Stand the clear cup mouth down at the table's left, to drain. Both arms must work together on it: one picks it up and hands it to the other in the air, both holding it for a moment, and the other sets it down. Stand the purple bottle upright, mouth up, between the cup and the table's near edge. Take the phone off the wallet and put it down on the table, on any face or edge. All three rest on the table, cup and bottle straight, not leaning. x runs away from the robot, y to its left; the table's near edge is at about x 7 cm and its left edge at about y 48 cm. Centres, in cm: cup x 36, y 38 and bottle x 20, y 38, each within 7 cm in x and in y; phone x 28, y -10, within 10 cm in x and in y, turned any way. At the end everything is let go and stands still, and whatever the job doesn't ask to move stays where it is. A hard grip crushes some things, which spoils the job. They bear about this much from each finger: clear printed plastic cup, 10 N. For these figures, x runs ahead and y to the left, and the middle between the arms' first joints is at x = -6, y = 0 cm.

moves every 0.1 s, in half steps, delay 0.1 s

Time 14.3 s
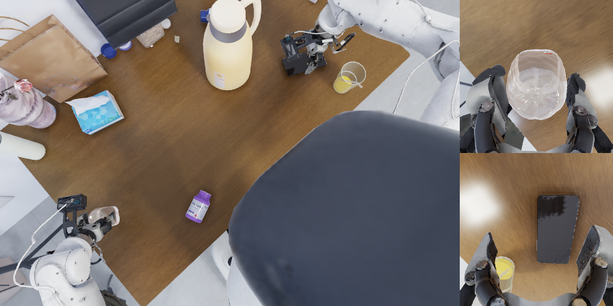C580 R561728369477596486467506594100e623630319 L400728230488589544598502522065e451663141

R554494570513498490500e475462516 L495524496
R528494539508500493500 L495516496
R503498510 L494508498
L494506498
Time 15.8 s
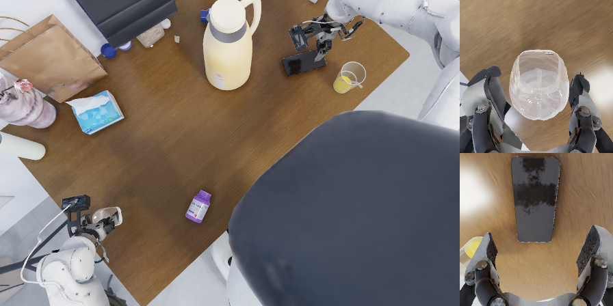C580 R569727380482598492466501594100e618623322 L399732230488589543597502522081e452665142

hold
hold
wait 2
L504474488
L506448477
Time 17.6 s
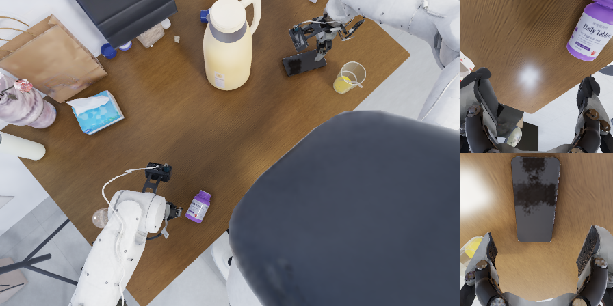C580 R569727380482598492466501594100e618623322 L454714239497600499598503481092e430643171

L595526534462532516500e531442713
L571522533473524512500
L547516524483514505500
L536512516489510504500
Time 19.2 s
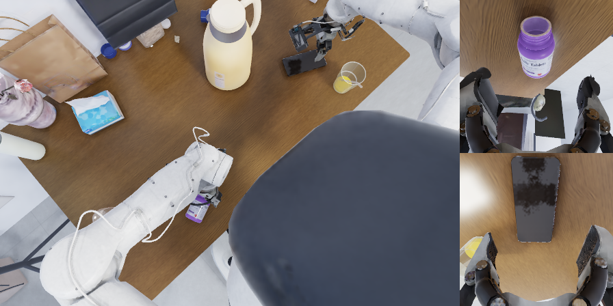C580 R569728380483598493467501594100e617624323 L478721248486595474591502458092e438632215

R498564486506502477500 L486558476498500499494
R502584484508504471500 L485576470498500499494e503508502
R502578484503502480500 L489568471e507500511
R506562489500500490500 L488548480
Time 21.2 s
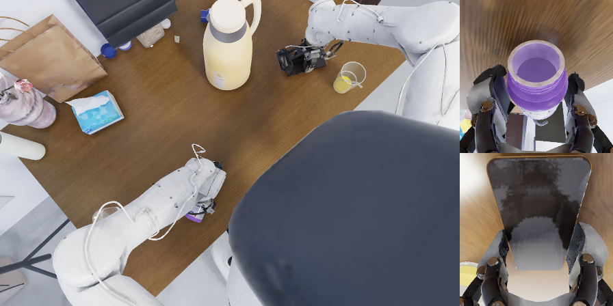C580 R571749378502600499470501595073e605628327 L473739241486595474591502458063e438633216

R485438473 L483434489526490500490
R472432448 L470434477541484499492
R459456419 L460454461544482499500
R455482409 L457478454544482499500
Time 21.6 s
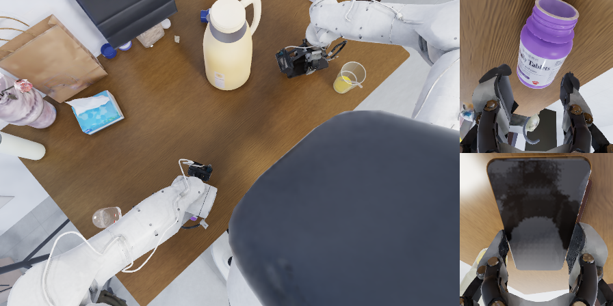C580 R566737368502600500470501595073e612624325 L467727237486599498595513470053e430624202

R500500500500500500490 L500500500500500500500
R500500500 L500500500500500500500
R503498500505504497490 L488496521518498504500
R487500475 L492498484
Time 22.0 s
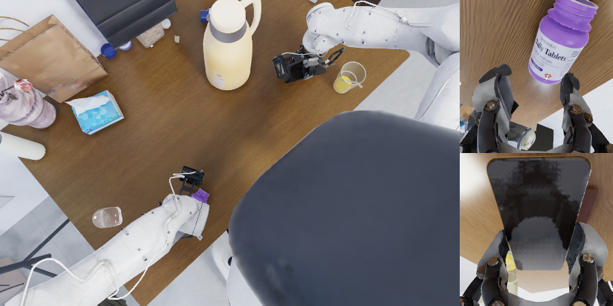C580 R565737364503600500471501596073e615623324 L464727237485599506595516474053e427622194

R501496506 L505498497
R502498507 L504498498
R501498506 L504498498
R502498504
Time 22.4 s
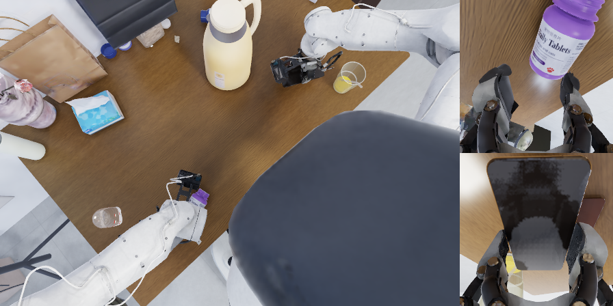C580 R564737362503600500470501595073e615623324 L464727235485599506596516475053e426622191

hold
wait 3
L510498510491508498508
L519496518483514499508
L525492540473524502521
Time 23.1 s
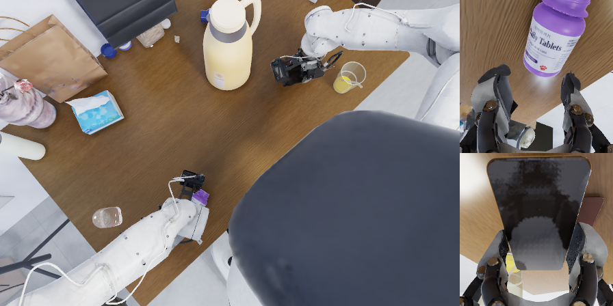C580 R564737363502600500470501595073e615623323 L466727235487599502595513471057e427622195

L534492547465530503516
L535504553465530503523
L533520546466530501515
L514546518480516500507
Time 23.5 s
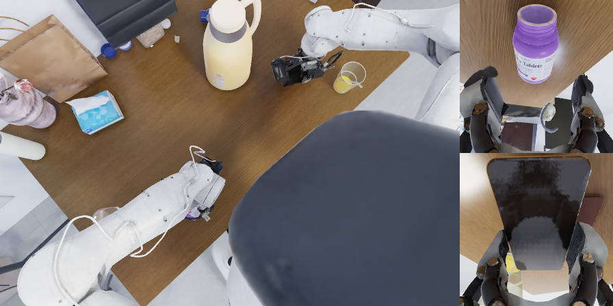C580 R564737363502600500470501595073e615623323 L473726243484597480586503448083e435623214

L495564496e521526524
L488558483e511518511
L489542489
L492530494
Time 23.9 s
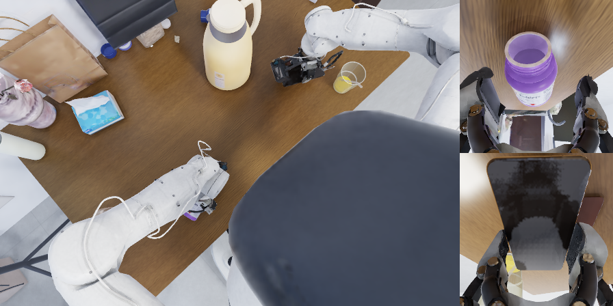C580 R564737363502600500470501595073e615623323 L473737243484596476583500445088e441628220

L494522495
L496512499499500502465
L499506502499500502465
L499502502500500500477
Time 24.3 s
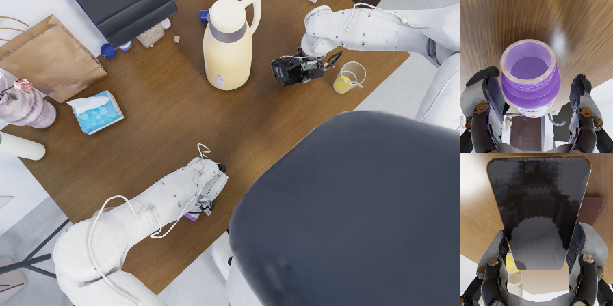C580 R564737363502600500470501595073e615623323 L473739242484596476583500445070e441630221

L499502502500498500490
L499502502500498500490
L499502502500500500490
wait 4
R492500484 L497474500504496501490
R485500468 L497446500510494500490
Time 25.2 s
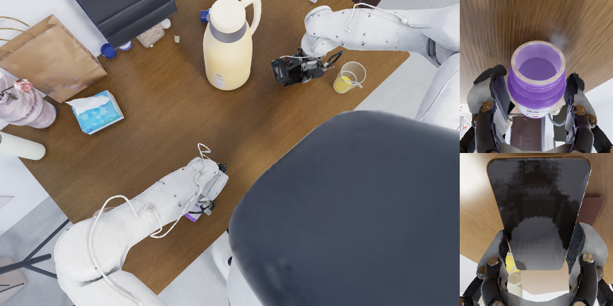C580 R564737362503600500470501596073e615623323 L473739242483596476584501445063e440629219

R470500441 L484432488527486498490
R461498426499498502490 L470434474542480498490
R453498420 L458456457545478497490
R448498424e492510504 L457478451544478496490
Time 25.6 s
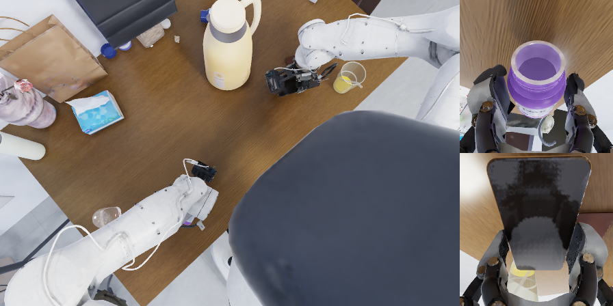C580 R559737352503600501470500596073e615623323 L467728240485599497589512457063e431620204

R443500427e480512510 L458490447542476495490
R437502428 L458490447544476496490
R435502434 L458490447544476496490e504510317
R431500439499498502490 L458490447542476495490e527514310
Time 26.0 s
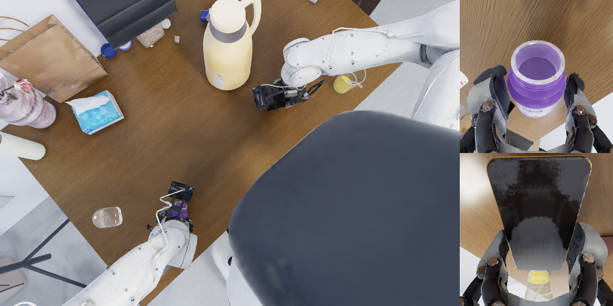C580 R546737337502600500471500596073e608624326 L455725230484593532595524480063e427618168

R430502440 L460494444542474492490
R430502440 L459494445543472493490
R430502440e440522512 L458494447542472495490
R430502440e441526507 L455496447542474495490
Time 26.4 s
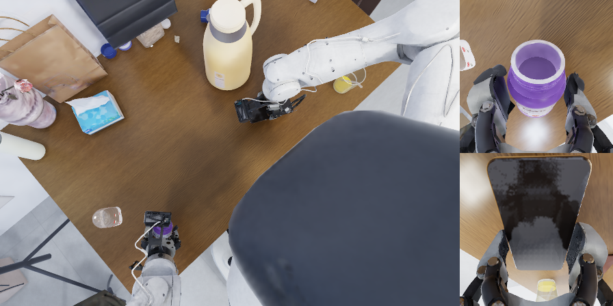C580 R532737326502600501470500595073e596626329 L447723221480578559597522504063e437620136

R429502439 L445500444542472498490
R429502442 L442500442542472498490
R428502443 L446502442541474496490
R430504443 L445502444541474496490e482500516
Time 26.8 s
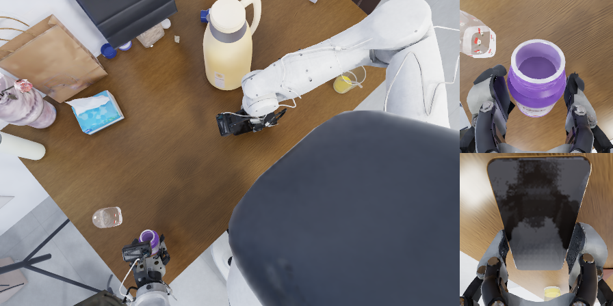C580 R520737317502600500470500595073e584629329 L438722213470559575595515526063e448620122

R435522447e436538488 L449504452540476498490e433504567
R463520469e466532491 L472512465520488500490
R469530468 L480516467518492499490
R478520480 L479506476518490499490
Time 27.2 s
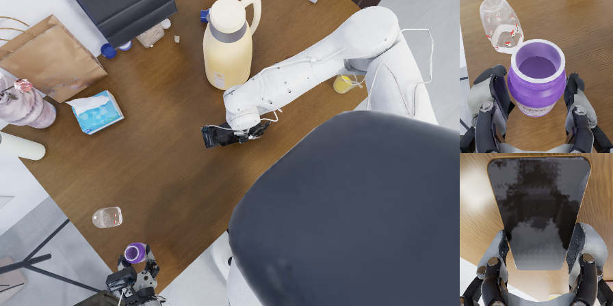C580 R509741309502600501470500595073e573635328 L428722205457536583589503545063e440623132

R485526480 L488536480510496500490e455544577
R491536493 L485552483514494498490e464570576
R493538492 L497556490508500499490
R501532493 L505550491
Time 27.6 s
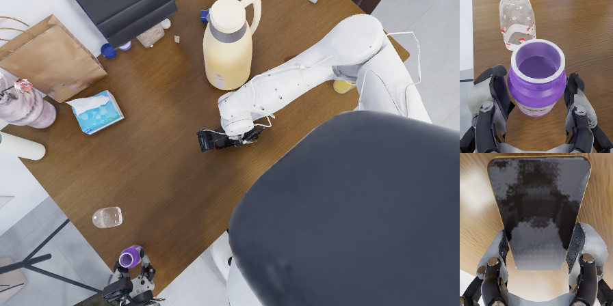C580 R506746307502600500470500595073e569638326 L426728202454529584587499548063e433630143

R501520496 L503532500
R501514496 L499522502e508518493
R499508494 L497510500e508508486
R499504494 L495504493
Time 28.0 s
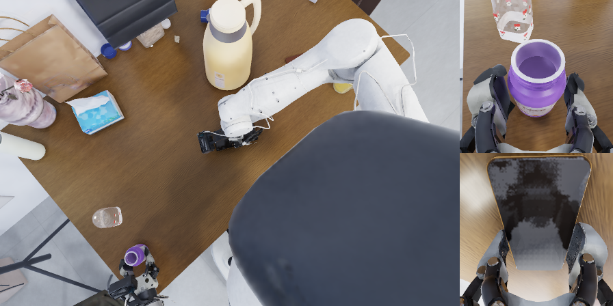C580 R506749307502600500470500595073e568640326 L427734202455529584588499548063e433637146

R499502494 L497502498
R500502497
R500502497
R500502497
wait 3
R500500497500500500528 L498500499500498500530
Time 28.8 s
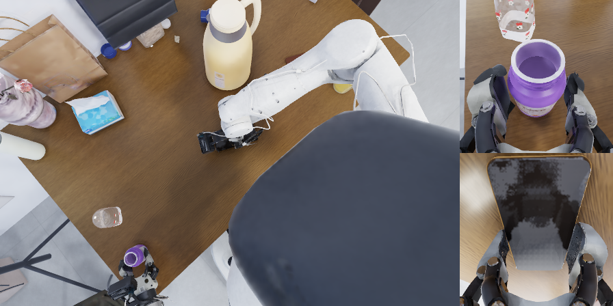C580 R506750306502600500470501595073e568640326 L426734201454529584588499548063e433637146

R500500497500500500528 L498500499500498500530
R500500500500500500522 L502500501500500500522
R500500500500500500506 L503498502500500500505
hold
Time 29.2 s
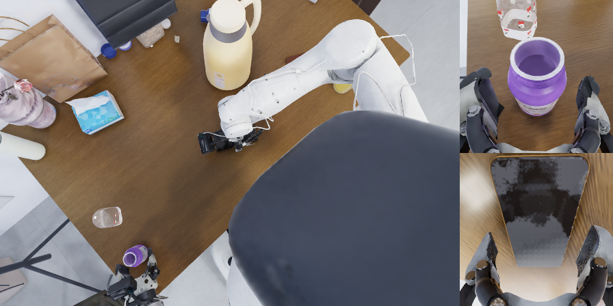C580 R506750306502600500470501595100e568640326 L426735201454529584587499549091e433637145

hold
hold
R500450500496500512500 L527478455
R498400499494500523500 L552456408
R493372505492500529500 L554430390
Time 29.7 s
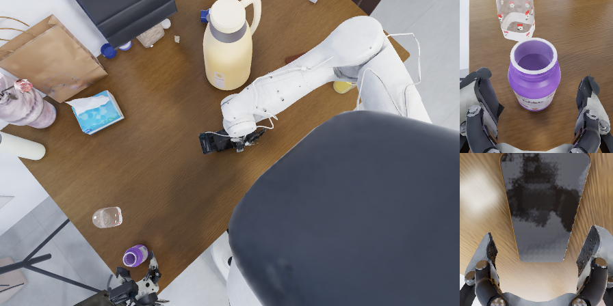C580 R506741305495600497470501595100e574637327 L430730193454528584588499548091e436632140

R493370502492500529500e604464510 L548408406e570394385
R496420502495502519500e566486503 L519436449e553428422
R497472500499500507500 L499478482
hold
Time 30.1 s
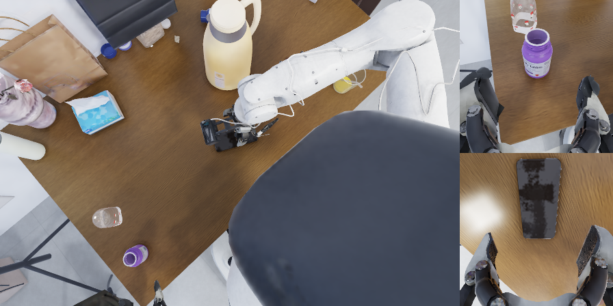C580 R505725305481598494470500595100e588631329 L436719181454529584587500549091e444621126

hold
hold
hold
hold
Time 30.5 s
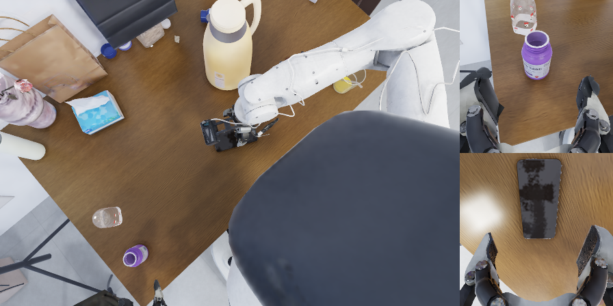C580 R505725305481598494470500595100e588631329 L436718181454529584587499549091e444621126

hold
hold
hold
hold
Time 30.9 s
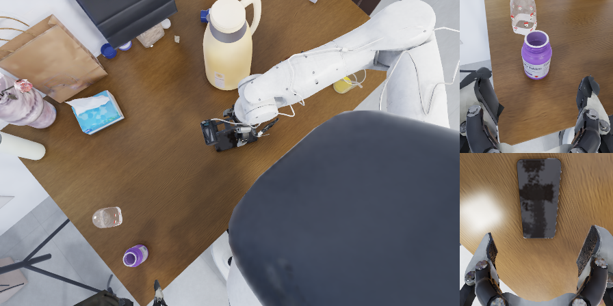C580 R505725305481598494469500595100e588631329 L436718181454529584587499549091e444621126

hold
hold
hold
hold
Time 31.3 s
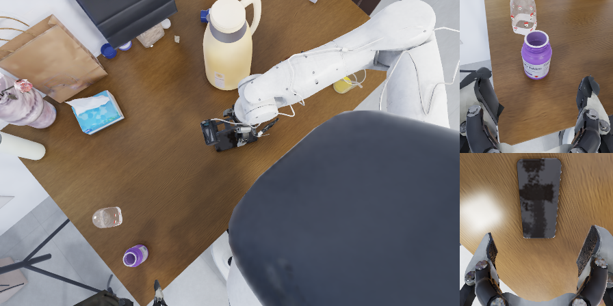C580 R505725305481598494469500595100e588631329 L436718181454529584587499549091e444621126

done
